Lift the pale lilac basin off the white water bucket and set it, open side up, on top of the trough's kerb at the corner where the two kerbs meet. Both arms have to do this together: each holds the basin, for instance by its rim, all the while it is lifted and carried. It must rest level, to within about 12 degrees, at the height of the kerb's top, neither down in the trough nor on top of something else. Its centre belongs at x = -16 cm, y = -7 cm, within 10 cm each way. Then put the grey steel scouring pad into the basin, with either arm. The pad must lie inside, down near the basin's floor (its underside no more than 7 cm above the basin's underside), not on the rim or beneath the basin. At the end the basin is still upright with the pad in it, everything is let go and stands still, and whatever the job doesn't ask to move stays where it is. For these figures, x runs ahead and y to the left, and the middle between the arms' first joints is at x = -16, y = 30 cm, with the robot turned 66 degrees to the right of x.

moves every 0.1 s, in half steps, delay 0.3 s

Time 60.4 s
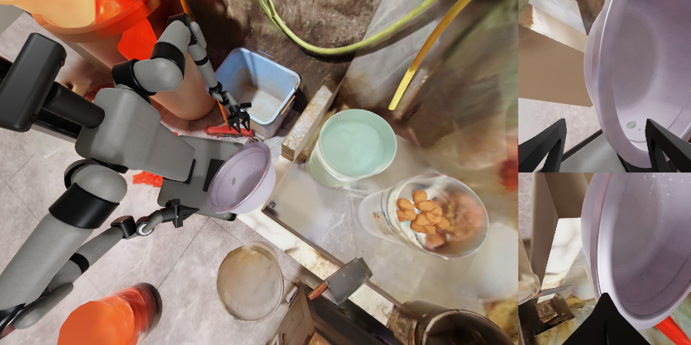C575 R410685254573566518513461591000e368581207 L455709355538525411439434456061e418613407

R499500502500500500540
R499500502500500500538
R500500500500500500523
R500500500500500500507
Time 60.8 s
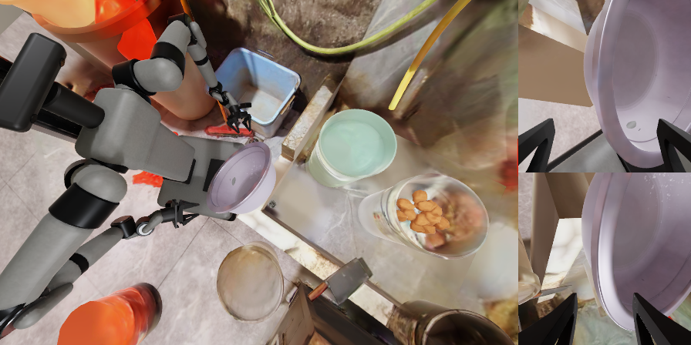C575 R410685254573566518513461591051e368581207 L455709355538525411439434456079e418613407

hold
hold
hold
R508506502 L505502489
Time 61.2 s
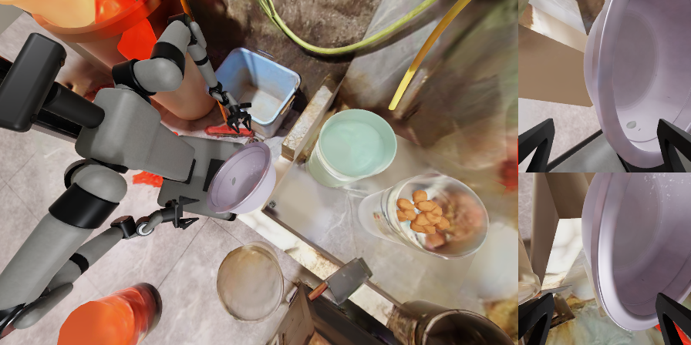C575 R410685254573566518513461591080e368581207 L455709355538525411439434456079e418613407

R516514503 L510504478
R519518507 L515506472
R518520504 L512506468
R515520505502498501500 L512504468
R517520506 L515504467
R511512505 L511502476
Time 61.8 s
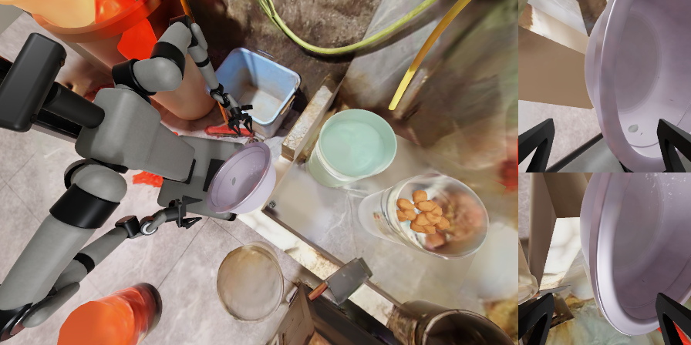C575 R413687255573566518513461591080e370584206 L457711352539525411440434455079e419614407

R511514505 L511502476
R514518504 L512504475
R519520507 L515504467
R519520507 L512504468
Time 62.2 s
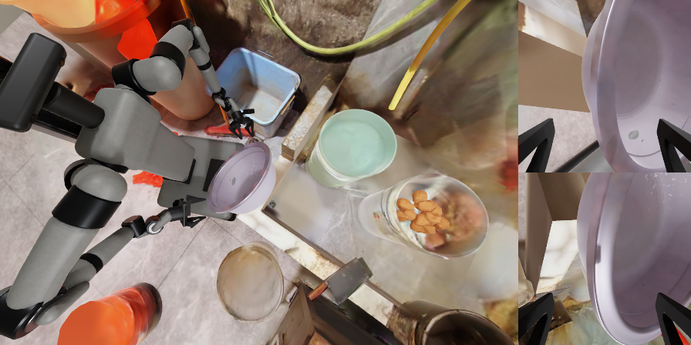C575 R415690256573566519512461591080e372587205 L458712348538525411440434455079e419617406

R517520506 L513504471
R515518505 L513504475
R513516506 L513502477499500497500
R514516504500500500472 L512502479500500496472
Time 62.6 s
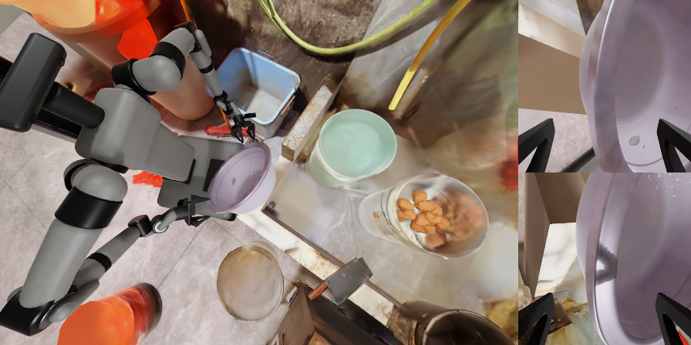C575 R419693256573566519512461591080e374591204 L460713343538525411440433456079e420619405

R511514505500500500472 L511504481501500498472
R509514504502500501485 L512504483501500498485
R509512504 L512502488
R510512502 L509502489
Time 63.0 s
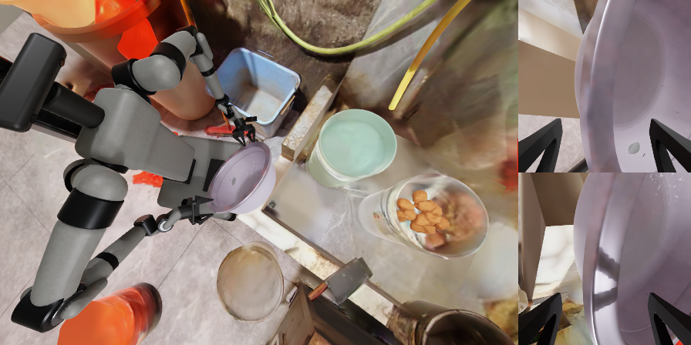C575 R422696257573565519511461591059e375594204 L461714338538524411440433456059e421621404

R508510506 L509504491
R506510505 L509504491
R506508505 L509502491
R507508503 L509502491
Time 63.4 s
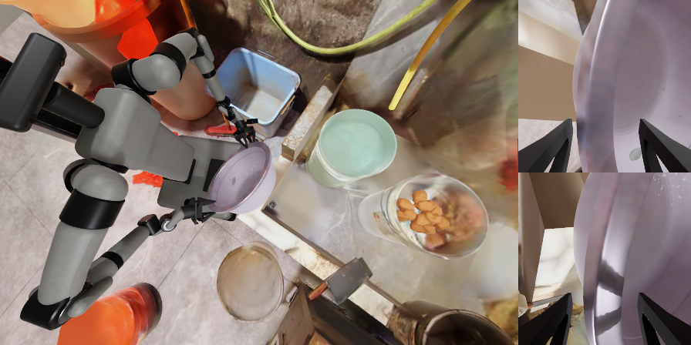C575 R424698257573565519512461591051e376597204 L463714336539524411440433456051e421622403

R508508502e517508501 L509502491
R506510501e517508501 L509502491
R515504500 L509504491
R520502500 L509504491
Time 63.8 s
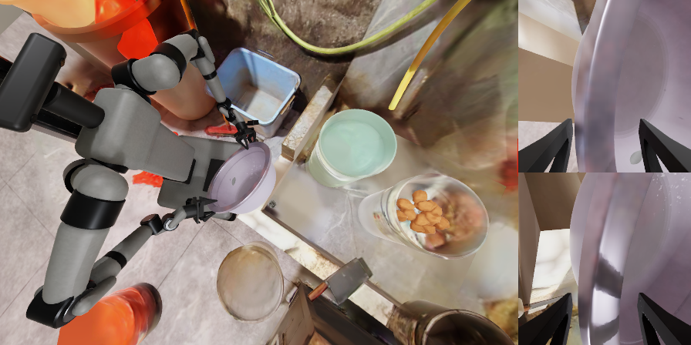C575 R425699258573566520512460591051e377598204 L463715334539524411440433456051e422623402

R513506500 L509502491
R509508500 L509502491
R510508502 L509502491
R506506501 L507502494
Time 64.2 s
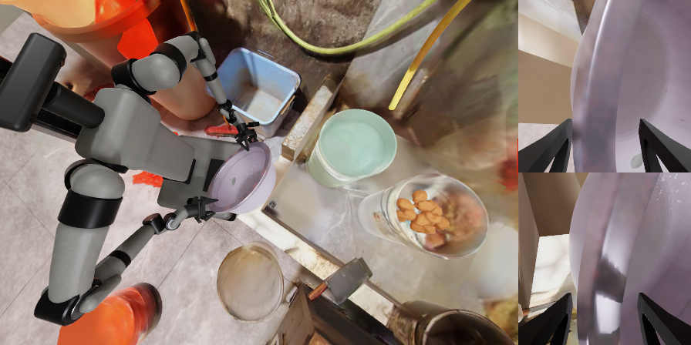C575 R426700259572566520511460591051e380599204 L464715332539524411440433456051e422624402

R504502500500500500460 L505500498503500499460
R503502499499500502460 L504500500503500499460
R503502499499502502463 L504500500500500500463
R501502498500502500484 L502502501500502500482
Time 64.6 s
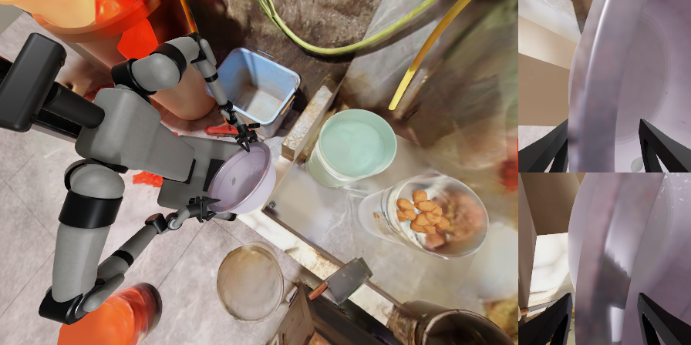C575 R427701259573565520511460591044e380601204 L465715331539524411440434456044e422625401

R501502498500502500485 L500502500500502500483
R503500499500502500485 L502502501500500500483
R503500499500500500485
hold
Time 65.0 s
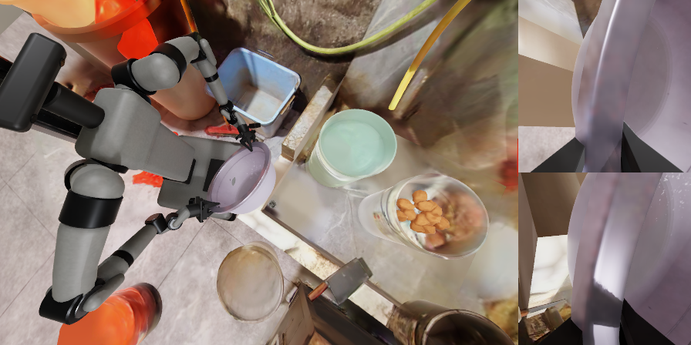C575 R427701259572566520511460591016e380600204 L466715331539524411439434456018e423624401

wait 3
R503492497501502503490 L505490498504502502490
R504484495505504504490 L511480496505504504490
R504480495505506504490 L514472493505504504490
R504476495505504504490 L516468494505504502490
R507472499505504502490 L515466496505504502490
R510468502508502502490 L516468503505504502490
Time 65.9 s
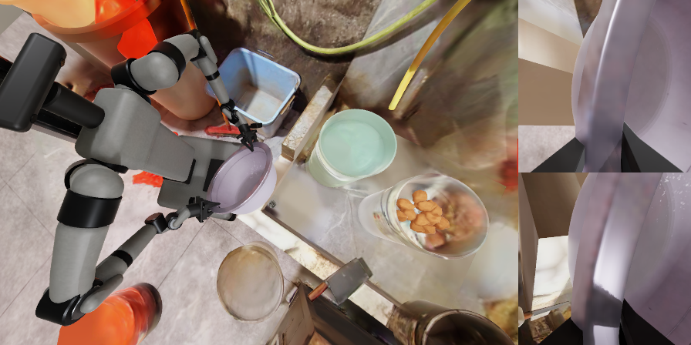C575 R427701259571568519515460590016e380599204 L467714330536527411440433455017e424622402

R504478506 L510476498502504501486
R504482502505502502490 L513476491504504502486
R505480502507504503490 L513478491506504505486
R508478502509504504490 L523470488506506505490
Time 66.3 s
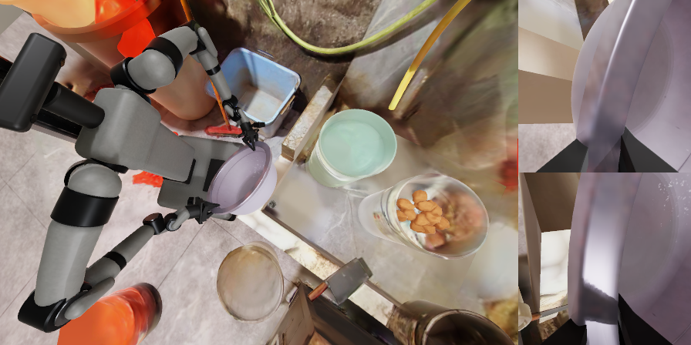C575 R428697257569570519519458589014e378594204 L470709329533531411441433455014e425616403

R507478503509504504490 L523470488505506504490
R510478502510504502490 L523470488505504504490
R510478502509504504490 L521472488506504505490
R511478501509504504490 L522472486506506505490
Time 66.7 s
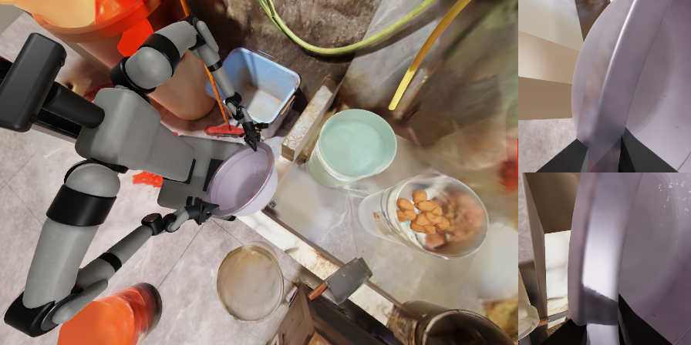C575 R428695257566573519525455586014e376591204 L472706327527537411442432454014e427612403

R512480499509506504490 L525472485506506505490
R512480499509506504490 L524474482506506505490
R512482497508504502490 L520478485505506504490
R513482495506504501490 L523478480503506503490
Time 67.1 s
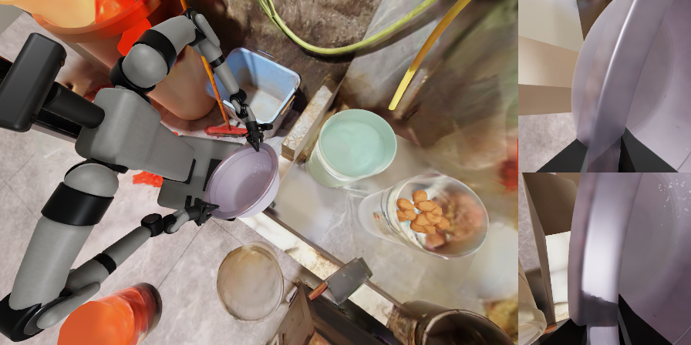C575 R428693256563575520531452582014e375587205 L475703325520544412444432453014e429608403

R513482495507506503490 L523480480505506504490
R513480495509506504490 L523480478506506505490
R516480494509506504490 L524478476506508505490
R512484497508506502490 L520482481505506504490
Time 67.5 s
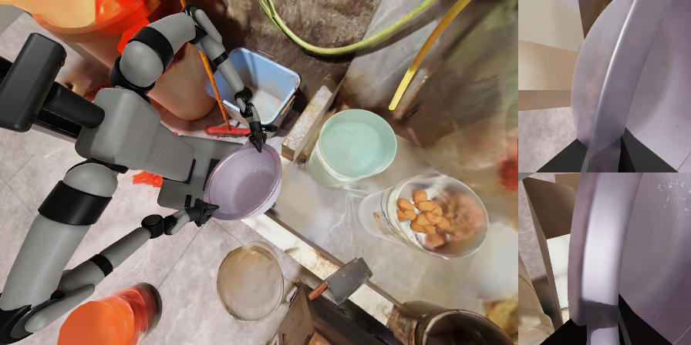C575 R429692256560577521538449578014e373584205 L478700323514549414445431452014e431605402

R512484497508506502490 L521484479503506503490
R511486496509506504490 L520486476506506507490
R514482493509506504490 L523484473506506507490
R517482492508506502490 L526482472506508505490
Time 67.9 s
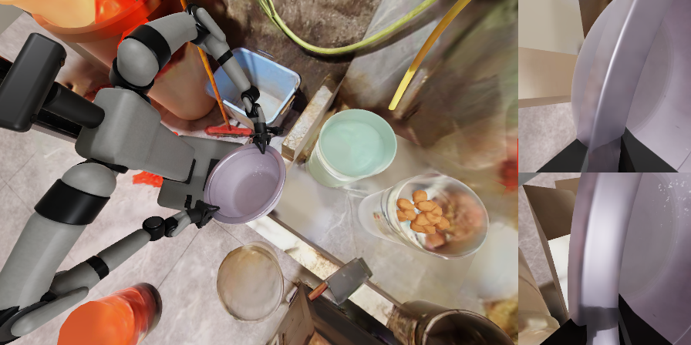C575 R430691254557579523544447573014e372582206 L482698320508554416447431451014e435604399

R513484495506504501490 L518486480503506503490
R512486497506504501490 L516488479505506504490
R513486495509506504490 L517492477506506507490
R515486491509506504490 L521488472506506507490
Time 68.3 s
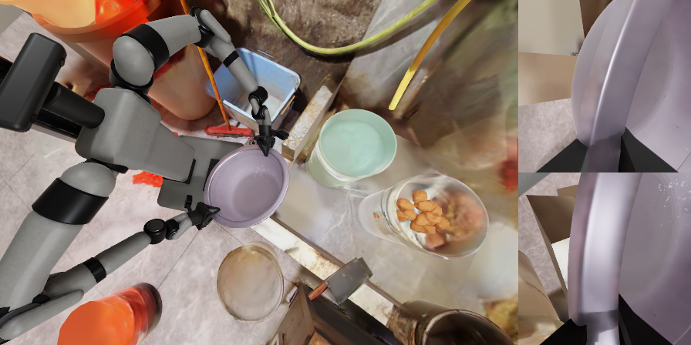C575 R431690253554581524550446568014e371580206 L486696316500559419448431450014e439605396

R517486492508506502490 L522486471506508505490
R513488495506506501490 L517490477505506504490
R512488492506504501490 L516492474505506504490
R512490492507504503490 L514496474505506504490
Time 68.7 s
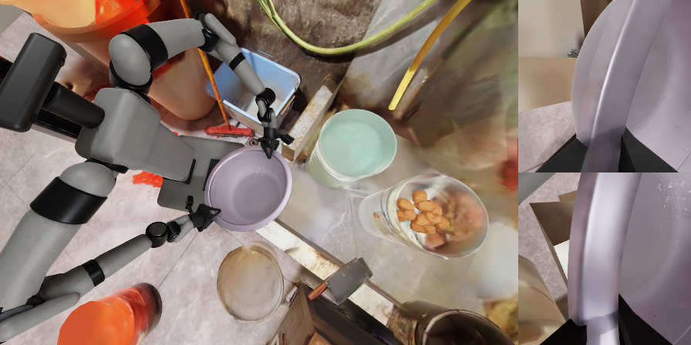C575 R432689252550582527556446563014e371578206 L489695313494563422449431448014e443606392

R513490491507506503490 L515496472505506504490
R512490492506506501490 L514494474505506504490
R511492494506504501490 L513494475503506503490
R512490492506504501490 L513494477503506503490
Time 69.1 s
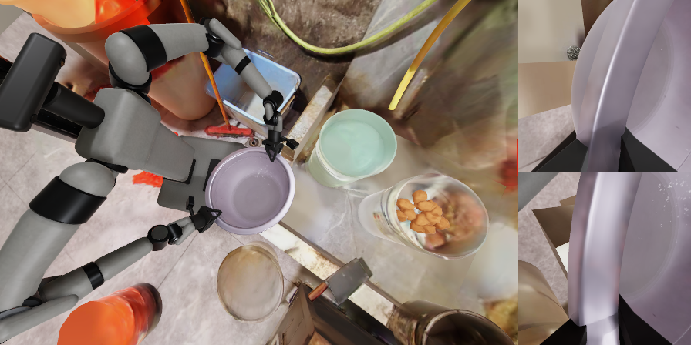C575 R433689250548583528561445558014e371578207 L492695309488566426451431447014e447607387

R511490496 L507496484
R510492498503502499490 L507498485
R511496496 L506502487502504501490
R511496496504502500490 L507502484
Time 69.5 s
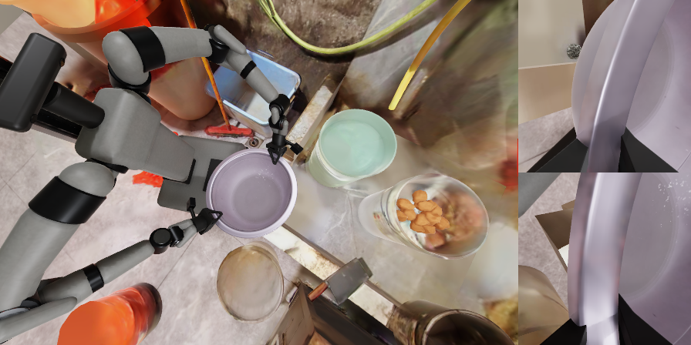C575 R434689249546584530565446554014e371577206 L494695306483568429451431446014e451608382

R511496496 L507500485502504501490
R511496501503502497490 L506500487
R509496500503502497490 L507500490502504501490
R512496499505502498490 L505500489
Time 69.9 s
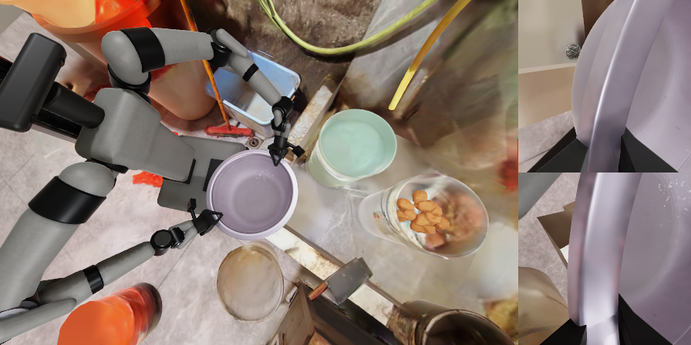C575 R434689248545584530567446552014e371577206 L496696304481569430451431446014e453609379

R512494499 L505500489502502501490
R511494501505502498490e509496504 L505502489502502501490
R509496500e509496504 L505502489502504501490
R521490498 L508500488502502501490
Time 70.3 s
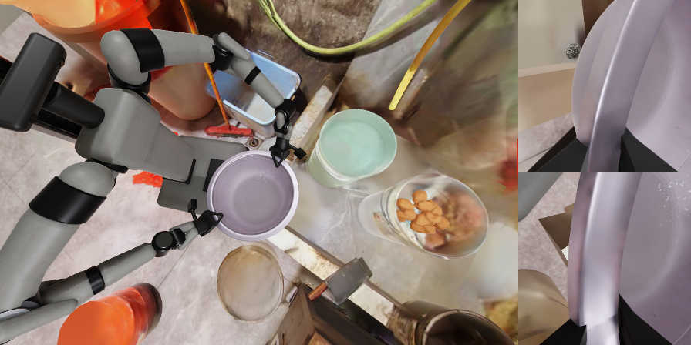C575 R434689247544584531568446550014e372577206 L497696302479570431452431446014e454610376

R521490498502500496490 L512498488500502500490
R513492500 L508500488
R512494499503500497490 L504502491502502501490
R511494501 L502500495
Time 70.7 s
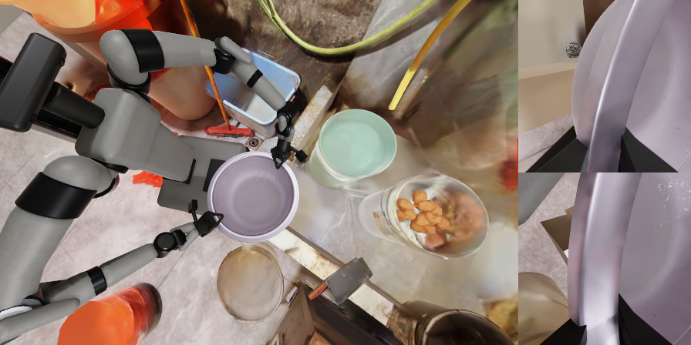C575 R434690247543585532570447548014e373578207 L498697301477570433452432445014e455611373

R512492503 L502498495
R511492505 L502496496
R509492504 L502496496
R508494502
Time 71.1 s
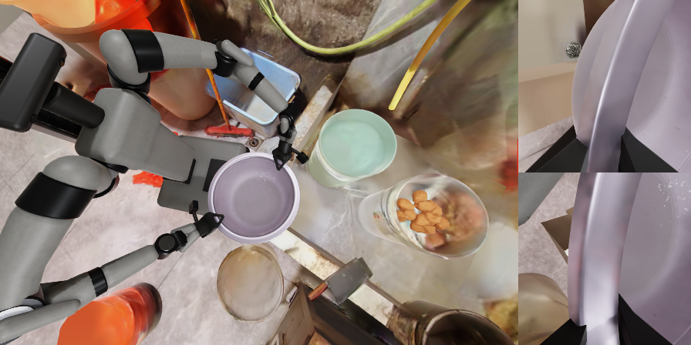C575 R435691246542585532571447547014e373578207 L498697300475571434452432445014e456611370

R506494501
R506494501
R505494502
R506496501
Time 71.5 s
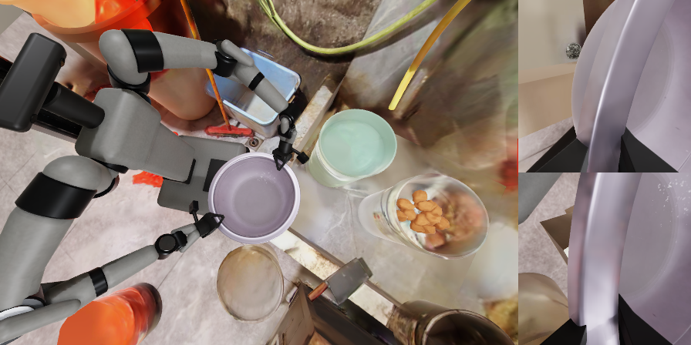C575 R435690246543584532571446546014e373578206 L499697300476571434452432445014e456611370

R504496502
R504496502
hold
hold
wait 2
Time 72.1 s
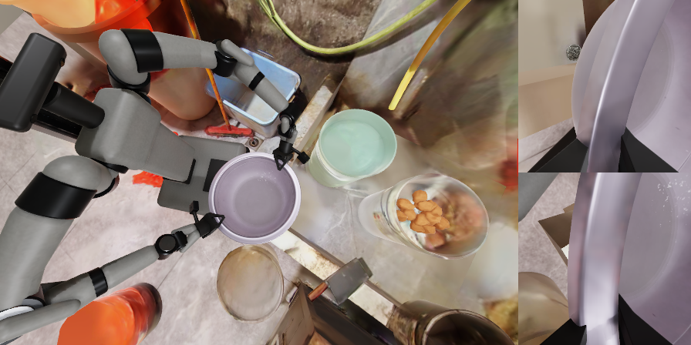C575 R436690246544584532570446546014e373578206 L499696299476571434452432445014e457611370

R503500499505500504490 L501504498503502503490
R504502495506502507490 L504506495506502507490
R505502494506502507490 L503508493506502507490
R502506496506500507490 L502508495506500505490
R501508498506500507490 L502510496504500506490
R501508498506500507490 L503510497504500506490
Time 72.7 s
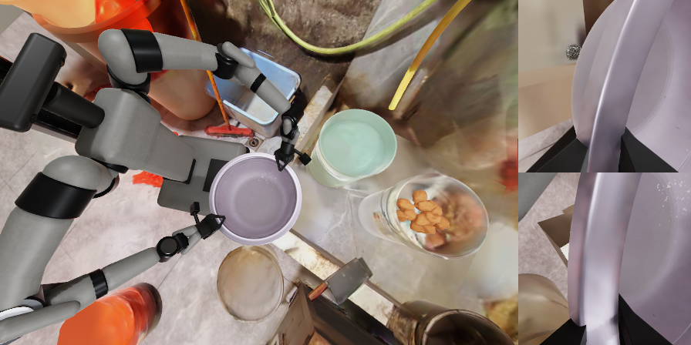C575 R437690245542584534571446545015e374578206 L501696298474572435452432444014e458611367

R500508500506500507490 L501510498506500505490
R497508501504500506490 L500506500
R498510504 L500508500
R496512505 L499510502
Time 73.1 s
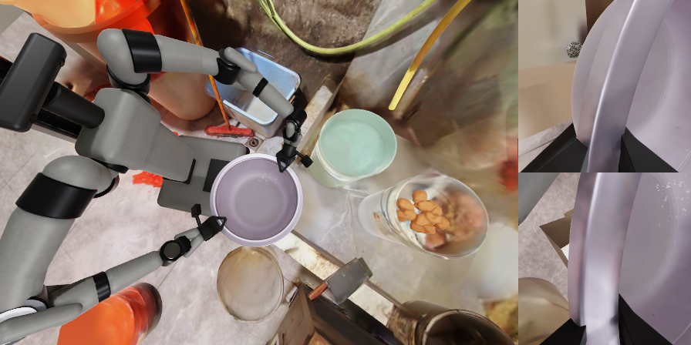C575 R438690244540584536573447543015e375578206 L501697297472572437454432442014e459611363

R494514504 L497514501
R494516504 L496514500
R496516505 L497514501
R497512503 L498510499
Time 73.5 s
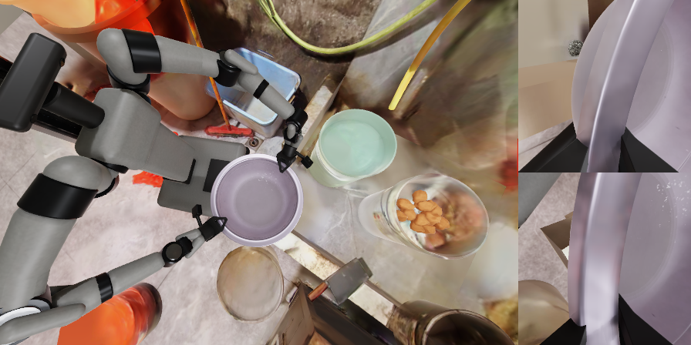C575 R438692243539584538573447543015e376579206 L502698297471573438455433441014e459611361

R497508501 L498508499
R497506501 L499504497
R497504501 L499504497
R497504501 L499504497
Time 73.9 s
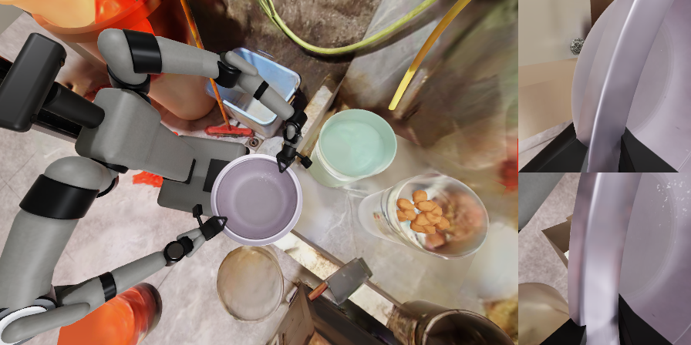C575 R438693244538584538574447542015e377580205 L501700298471573439455433441014e459612360

R496504500 L499504497
R497504503
R497504501
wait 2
R497502501500502500535 L500500500500500500535
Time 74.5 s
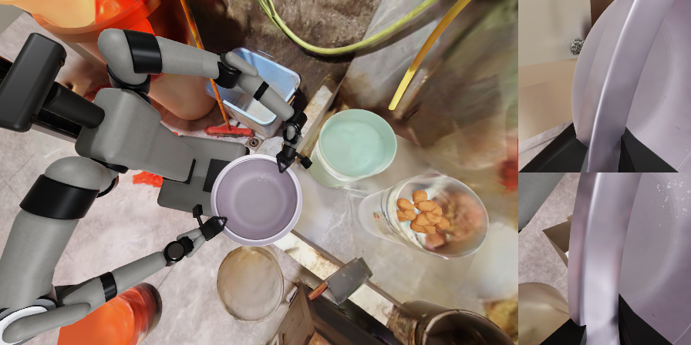C575 R438694244538584538574447542015e377581205 L501701297471573439455433441014e459613360

R499500502500500500535 L498500499499500502535
R496502500499500502528 L500500500499500502528
R489508495498502504508 L501498503500500500508
R490506493
R492504494
R493504497
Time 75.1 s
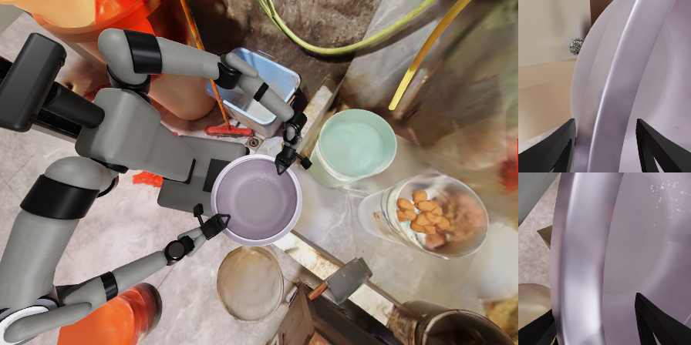C575 R439693245540583539573446542047e377581205 L501701297470573439455433441047e459613359

R495504498499500502515 L503490508500500500515
R497504497499500502515 L507480514500500500515
R498502499500500500508 L508478521500498500509
L511472520
L509474519
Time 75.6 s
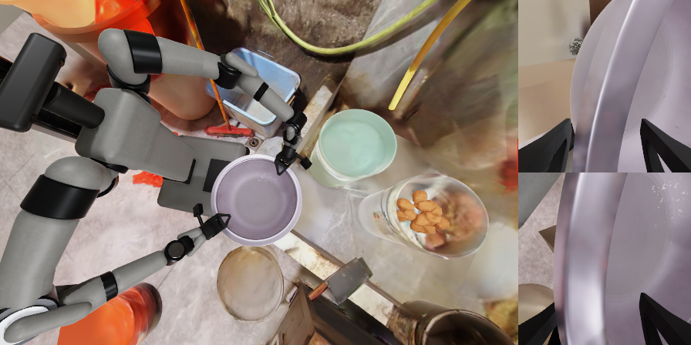C575 R438693245539584539573446542058e377581205 L501701297470573439455433441057e459612360

L507474519
L505472518
L507474519
L506482511
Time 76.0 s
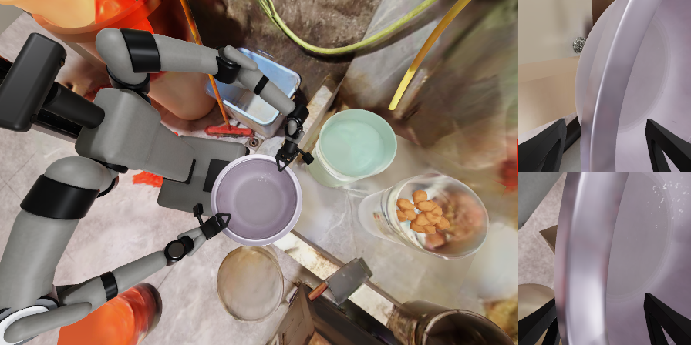C575 R438693245539584538573447542061e377581205 L503696301471574439455433441061e459609363

L503484508
L499480506
L501476507
L503478508
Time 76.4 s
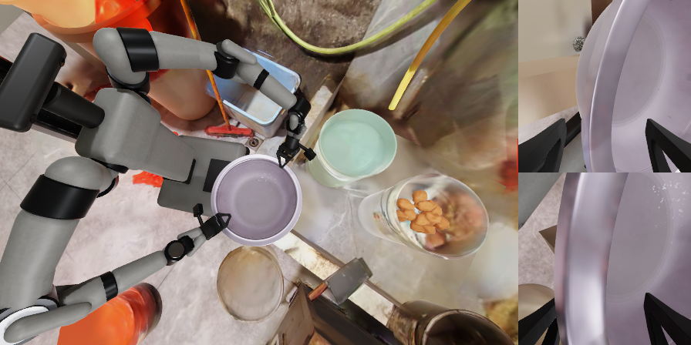C575 R438693245539584539573446542061e377581205 L504692304471573439455433441061e459607364

L501482507
L502484505
L502486505
L500486504
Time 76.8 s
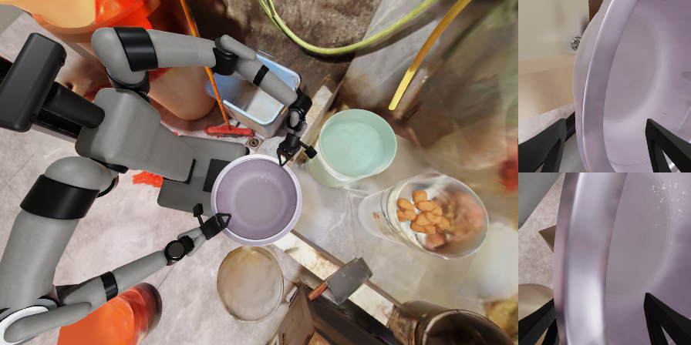C575 R438693245539584539573446542061e377581205 L504688304471573439455433441061e459605366

L500486504
L500488504
L500488504
L500488504
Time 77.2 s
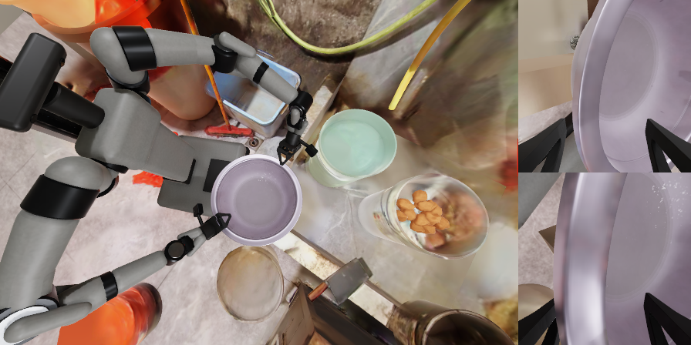C575 R438693245539584539573446542061e377581205 L505686305471573439455433441061e459603366

L500488504
L500488504
L500488504
L500488504
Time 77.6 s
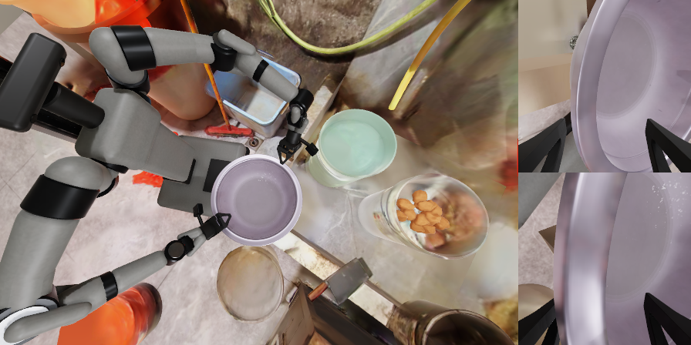C575 R438693245539584539573446542061e377581205 L505684306471573439455433441061e459602367

L500488504
L500488504
L499490502
L498492499
